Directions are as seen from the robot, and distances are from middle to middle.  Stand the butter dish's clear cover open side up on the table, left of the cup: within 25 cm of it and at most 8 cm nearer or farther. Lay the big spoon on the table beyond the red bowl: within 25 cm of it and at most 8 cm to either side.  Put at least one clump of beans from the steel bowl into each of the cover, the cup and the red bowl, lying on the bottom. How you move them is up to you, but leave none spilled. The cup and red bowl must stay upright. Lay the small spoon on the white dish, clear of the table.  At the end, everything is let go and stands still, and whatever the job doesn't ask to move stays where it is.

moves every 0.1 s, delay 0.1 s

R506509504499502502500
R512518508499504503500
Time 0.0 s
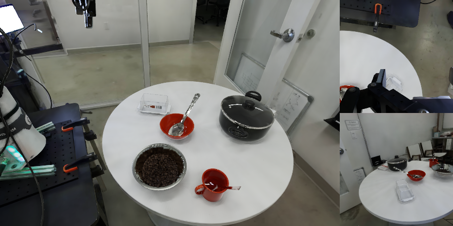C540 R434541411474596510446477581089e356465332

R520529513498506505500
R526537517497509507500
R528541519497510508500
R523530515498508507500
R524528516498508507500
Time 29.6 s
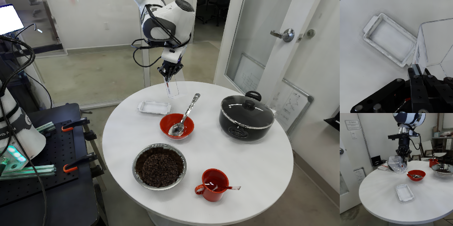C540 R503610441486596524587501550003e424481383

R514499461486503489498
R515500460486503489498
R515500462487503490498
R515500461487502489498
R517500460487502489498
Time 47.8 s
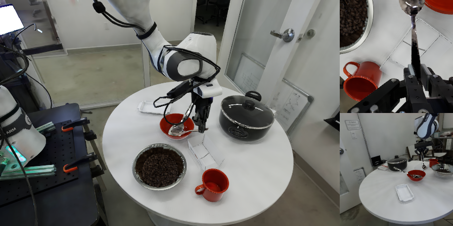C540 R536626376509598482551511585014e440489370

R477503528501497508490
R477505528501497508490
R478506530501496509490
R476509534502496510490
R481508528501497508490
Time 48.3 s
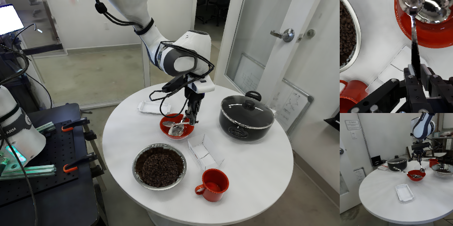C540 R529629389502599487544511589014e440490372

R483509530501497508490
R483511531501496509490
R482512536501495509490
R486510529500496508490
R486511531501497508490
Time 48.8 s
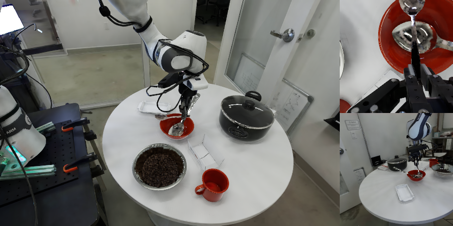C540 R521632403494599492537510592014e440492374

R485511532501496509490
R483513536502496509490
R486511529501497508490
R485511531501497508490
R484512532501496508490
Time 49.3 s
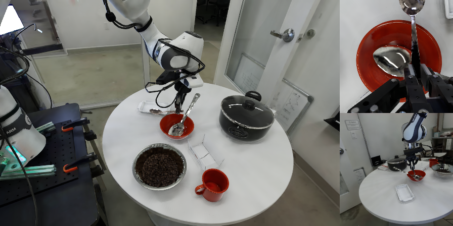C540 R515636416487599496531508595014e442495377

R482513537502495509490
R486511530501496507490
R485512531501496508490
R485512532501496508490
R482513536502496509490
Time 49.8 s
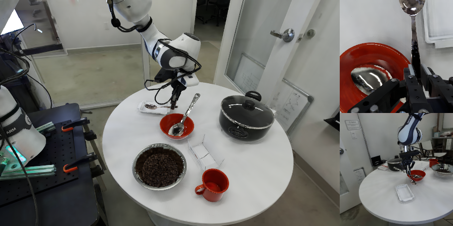C540 R509640429480598500524505597014e444500380

R486512530501497507490
R485513531501496507490
R485514530501496507490
R485513530501496508490
R488512524501497507490
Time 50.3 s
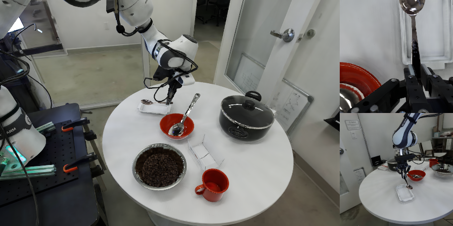C540 R503644443474596504517500598014e445505383

R491514518500498506490
R494516512499499505490
R495517508498499504490
R496515505498500504490
R497514502497500503490
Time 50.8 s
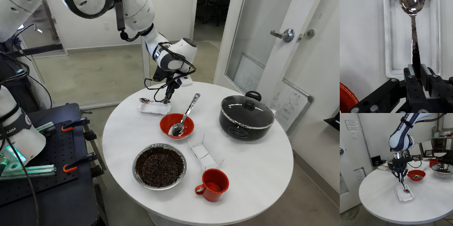C540 R500648450470595507514498599014e447511386

R498512500497500503490
R498512499497500503490
R498512498497500502490
R498512498497500502490
R498511498497501502490
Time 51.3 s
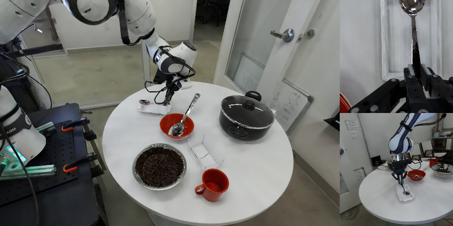C540 R500652451469595507514497599014e448514387

R499508498497501502490
R499506498497501502490
R499504498497501502490
R499503498497501502490
R498503497497501502490
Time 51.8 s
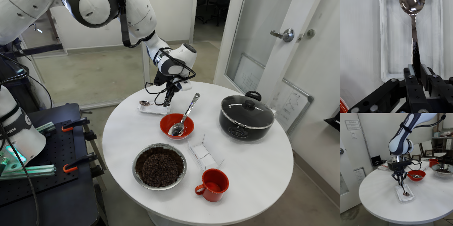C540 R500653451468595507514497599014e448516387

R498503497497500501490
R499503497497500501490
R500502497
R501500498
hold
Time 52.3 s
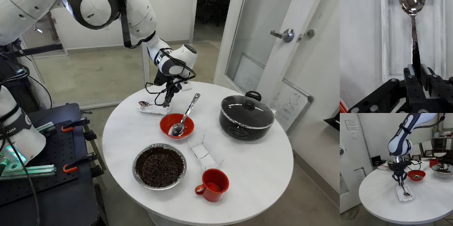C540 R499654450467594505513499599014e448517388

hold
hold
R499500499499501500529
R499500499500501500529
R499500499500500500527
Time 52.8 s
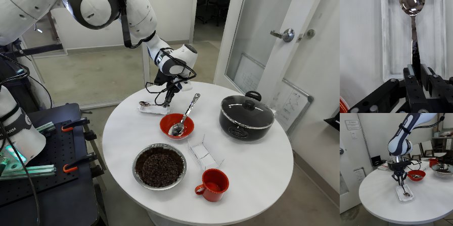C540 R499654450467594505514500599020e448517388

R499500499500500500517
R499500499500500500507
hold
hold
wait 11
R501488500
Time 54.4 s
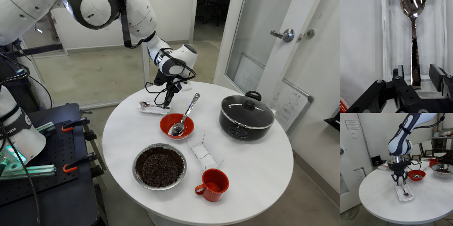C540 R499654450467594504514500599042e448517388

R501476500
R505462497502496497500
R507451492504491496500
R510457485506485493500
R513468479508479491500
R515480476508476489500
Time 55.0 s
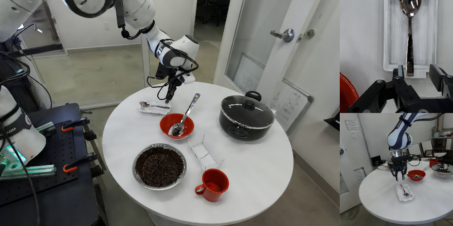C540 R503643450471596506508496600042e446510386

R517489477509474488500
R517492479508473488500
R517491482508472487500
R518490483508472487500
R519488484508472487500
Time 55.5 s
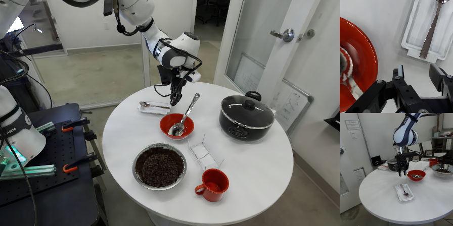C540 R511640441482598507479489597042e446504380

R519488483507472486500
R520487483507472486500
R519487483506472486500
R519487484506472486500
R519487485505472486500
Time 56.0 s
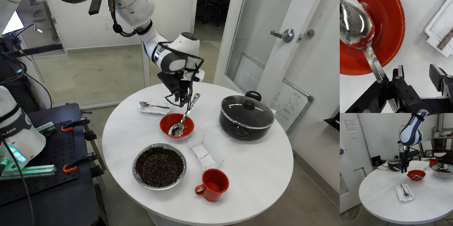C540 R518638434495599511449488585042e447500374

R518488486504474487500
R514489490503479489500
R512489493503482490500
R510489495503484491500
R509490497502485492500
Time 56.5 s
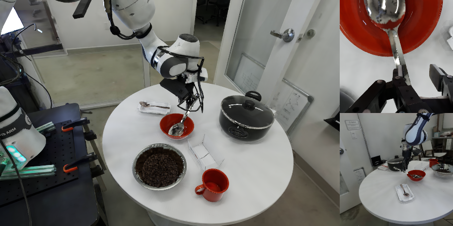C540 R524637428504599514429493570042e447499369

R509490496502486492500
R507490498502488493500
R507490498502488493500
R508490497502488493500
R507490498502489494500
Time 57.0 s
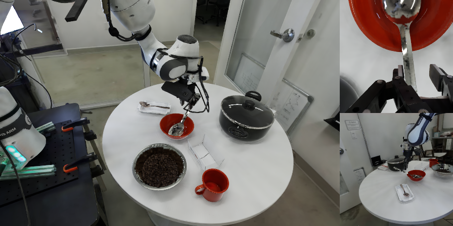C540 R527636426509598516421497561042e448498366

R505491499501491495500
R504492501501493496500
R503492503501495497500
R502492503501495497500
R502492503501496497500
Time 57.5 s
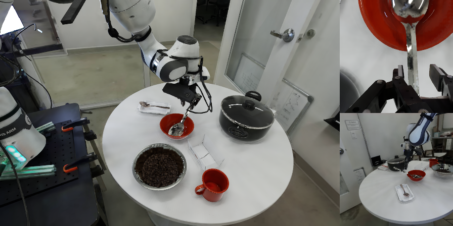C540 R528636425510598517418499557042e448498365

R502493502501496498500
R501495500
R501497500
hold
hold
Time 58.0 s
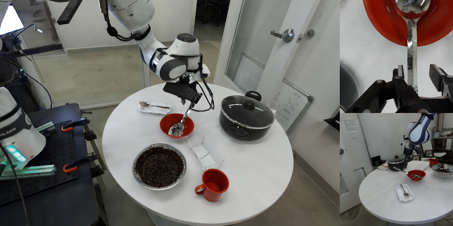C540 R529633426512598518416500554042e448498364

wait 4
R501511502
R502518504500501499500
R503524505
R504523505
R506523505
R508521505
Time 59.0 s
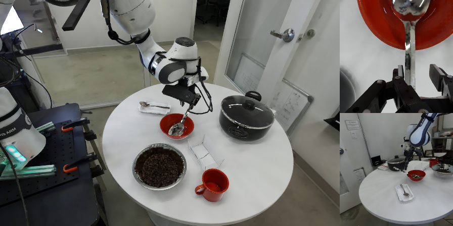C540 R527637426511598519416499554042e449499364

R510519505500502499500
R511518506
R512518506
R512518506
R512518506
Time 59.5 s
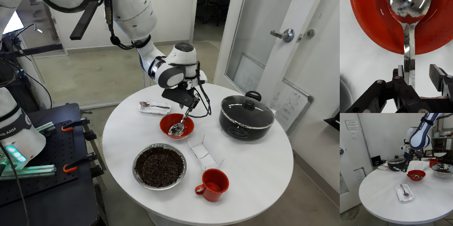C540 R527641427511597520416499554042e450502365

R511516505
R511513505
R511510504
R510509503
R510508503
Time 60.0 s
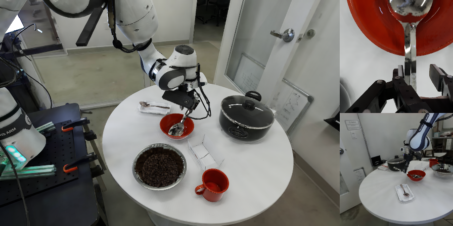C540 R527643428511597520416499554042e451504366

R509508503
R508508503
R506506503
R503504502
hold
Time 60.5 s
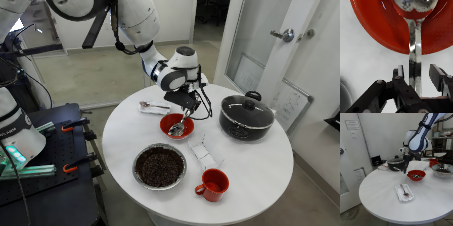C540 R530646429512597519416500554042e452506367

hold
R499498499
R499498499
R499498499
R499498499
R499498499
R499498499
R499498499
R498498499
R498498499500500500460
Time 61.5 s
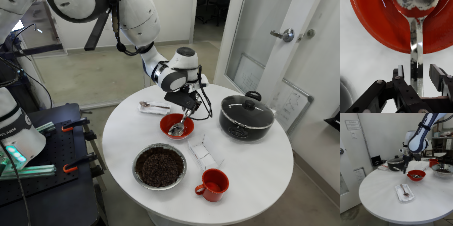C540 R530646429513597519417500555042e452507368

R498498499500500500460
R498498499500500500462
R498498499500500500473
R498498499500500500480
R498499499500500500480
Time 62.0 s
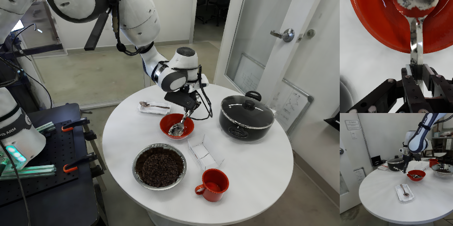C540 R530646429513597519416500555021e452507368

R498499499500500500480
R498499499
R498499499
hold
hold
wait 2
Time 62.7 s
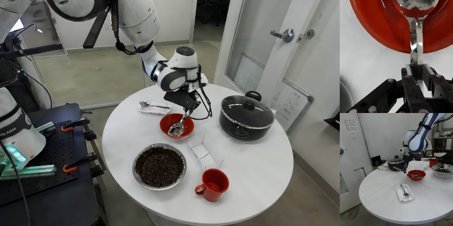C540 R530645429513597519416500555021e452506367

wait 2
R501490501
R502478502
R504458505499499500490
R503442507498497501490
R502444508494491501490
R502451509490485501490
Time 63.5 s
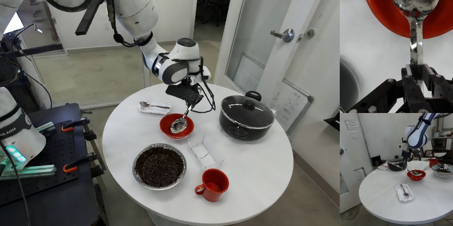C540 R533635430515597518416503554021e449502367

R503468508487479501490
R506483510485476501490
R511498512485475502490
R514509513485475502490
R518517514485474503490
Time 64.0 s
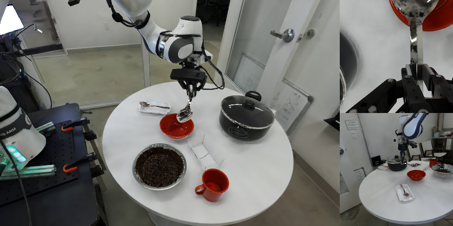C540 R533623432512599506406509533021e445496369

R520524515485474503490
R522529516485474503490
R523532516485474503490
R523537516485474504490
R522540516485475505490
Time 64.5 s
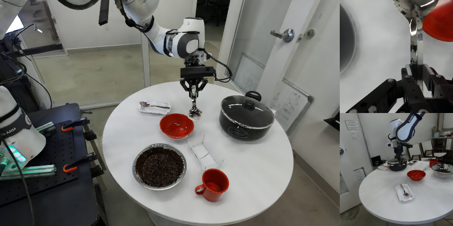C540 R536629434510599491401511502021e448505376

R522548516486476505490
R521553516487477506490
R518545513490482505490
R516543511492486504490
R514539509494489503490
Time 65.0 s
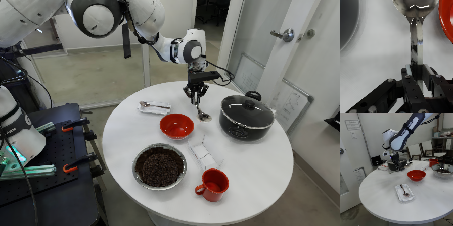C540 R540642438509597478403504477021e451522385

R511531507496491503490
R508529506497493503490
R506527505497495502490
R505525504498496502490
R503521503498496502490
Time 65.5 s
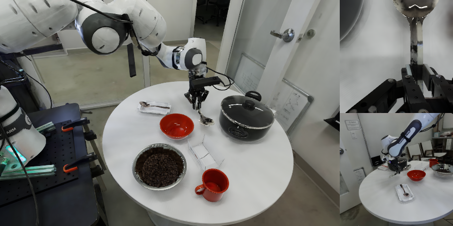C540 R543650439510597476405502470021e452533388

R502519503498497502490
R501518502498497502490
R501518502498497502490
R500519502498497502490
R500519502498497502490
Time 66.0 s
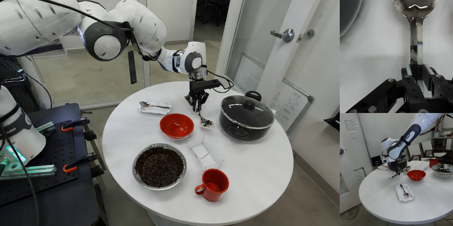C540 R543654439510596475405502470021e452538389

R500517502498497502490
R499514502498497502490
R499511502499497502490
R499510501499497502490
R499509501499497502490
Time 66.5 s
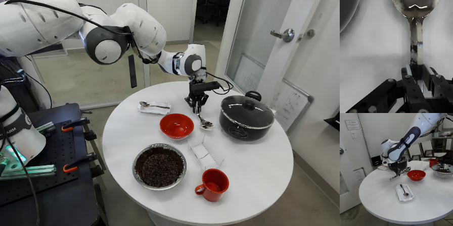C540 R543657439510596475405502470021e451541390

R499509501499497503490
R500507501499498502490
R502504503
R503500504
R503497503
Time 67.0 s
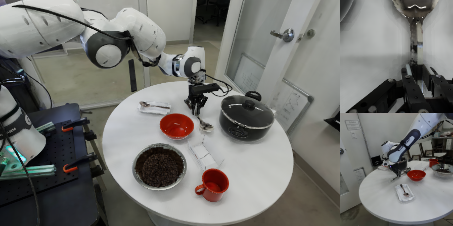C540 R543660439509596474406500467021e451544390

R502496502
R501497500
hold
R498500499
R498501499
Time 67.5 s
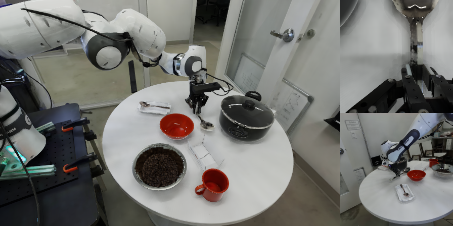C540 R544659440509596474405500468021e451546390

R498501499
R498501499
R498500499
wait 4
R499499499500500500522
R500499500500500500522
R500498500500500500522
R500498500500500500512
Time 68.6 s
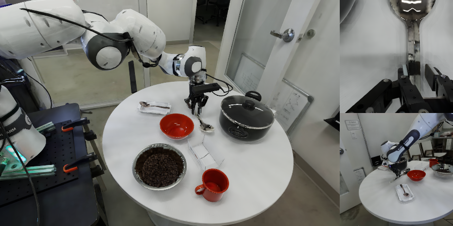C540 R543659440509596474405500467035e451546390

hold
hold
hold
hold
hold
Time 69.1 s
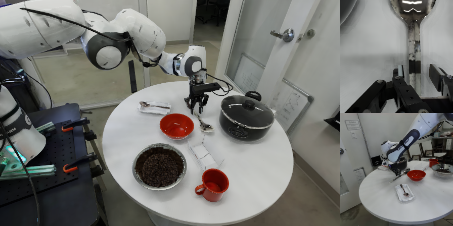C540 R543659440509596474405500467042e451545390

hold
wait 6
R500489500
R501478500
R496459492
R491444484501501500500
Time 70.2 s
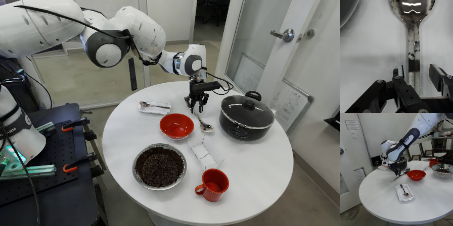C540 R544656440509596474406500467042e451542390

R484448472502501501500
R478457463504502501500
R471469459505503501500
R473483469505502501500
R471487471505502501500
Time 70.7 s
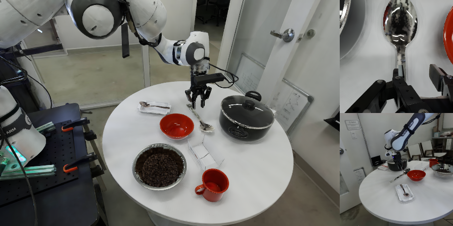C540 R541640429508597475405500468042e452520383

R470488473505502501500
R471487471506502500500
R477487480506502500500
R478487478506502499490
R478488477506502499490
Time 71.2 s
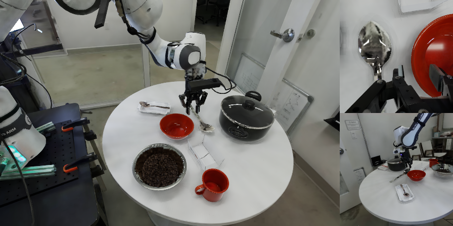C540 R533638414505597478405498470041e449505374

R477489473507502499493
R483490482506501499500
R484490480506501499491
R484490479507500499491
R482491476507500499491
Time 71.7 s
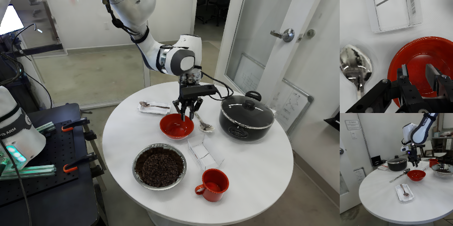C540 R525636401504598481403498474027e446496366

R487491483507499499500
R488491481507498499490
R488490480507498499490
R486490476507498499494
R491490484506498499500
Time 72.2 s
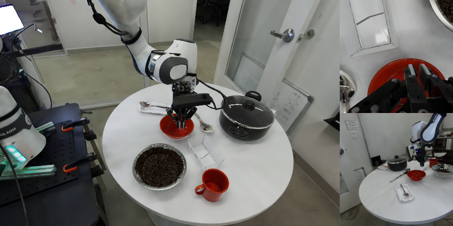C540 R517636388502599485403498477013e442489359

R491491482506498498491
R491492481506498498490
R490493477507498498491
R495493484506498498500
R496493481506498498500
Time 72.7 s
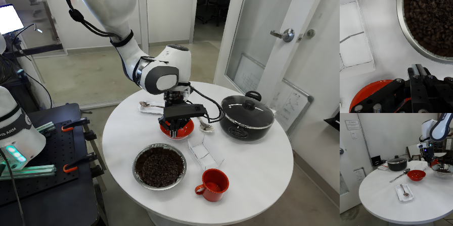C540 R509636375500599489402497479003e439484352

R495494480506498498500
R494496476507498498490
R499495483506498497497
R500497482506498497497
R501497485505497497500
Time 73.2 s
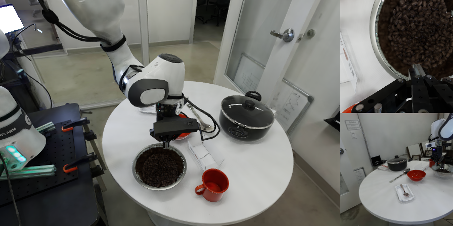C540 R502637362498600493402497481000e436482345

R502498486505497497500
R504497488505497497500
R507496492504497496500
R510495495504497496500
R512495498503497496500
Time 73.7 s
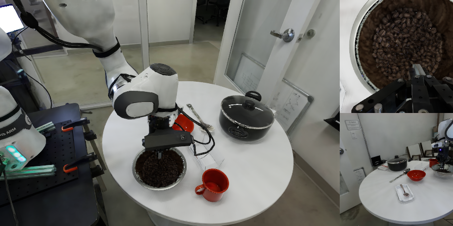C540 R496639353497600496402496482000e434481340

R514495500503497496500
R515494501503497496500
R516494501503497496500
R516494500503497496500
R516495501503497496500
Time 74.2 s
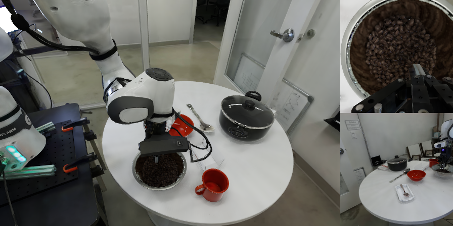C540 R494640350496600498402496482000e434481338

R518494503502496496500
R519494506502496496500
R520493508502496496500
R521493508502496496500
R521493508502497496500
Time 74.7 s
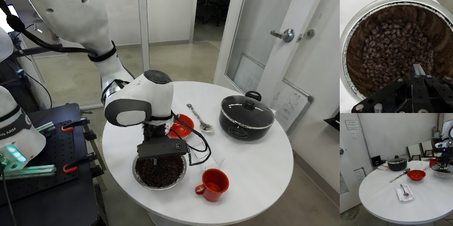C540 R493640348496600498402496482000e434481337

R521493508502497496500
R519494506502497496500
R515496504501498497500
R510499501
R505501500
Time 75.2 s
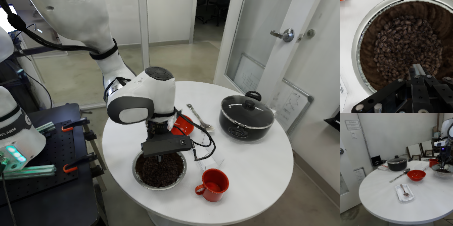C540 R497638350500600500402500479000e433480337

R501502500
R500503501
R499503501
R499503501
R499503501
R499503501
R500502501
hold
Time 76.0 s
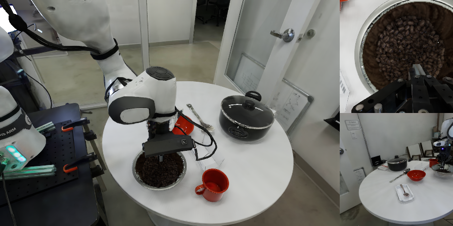C540 R498638350500600500402500479000e434481337

hold
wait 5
R501515501
R502527501
R503533501
R503535499
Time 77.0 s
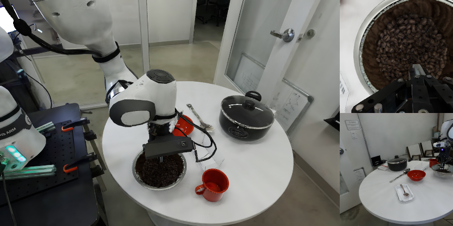C540 R498641351500600501402501479000e436483336

R503532498
R503527497
R503521496
R503517496
R502514496
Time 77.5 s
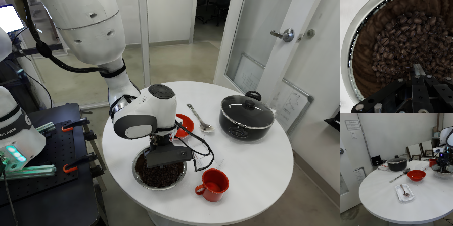C540 R498651351500600502402500479000e443490337

R502512496
R501509497
R499508496
R497508495
R497506495
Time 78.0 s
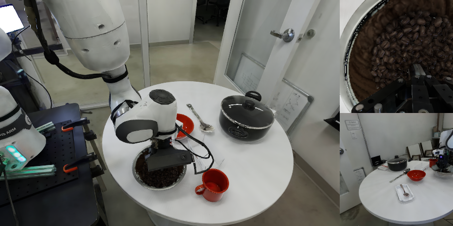C540 R499655351500600502402500479000e445493337

R497504496
R498503496
R498503496
R498503496
R498503496
R498503496
